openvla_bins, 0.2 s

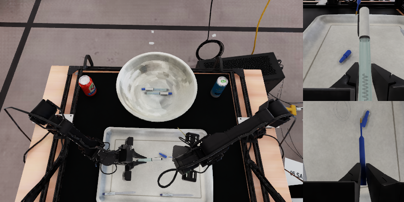R 135 237 874, -25 33 91, 15 -91 38, 6. L -32 259 928, 94 16 30, -2 91 -42, 13. Camera 1024, 0 -43 -90

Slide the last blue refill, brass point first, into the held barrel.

124 127 122 125 131 121 0 128 128 128 128 128 128 0
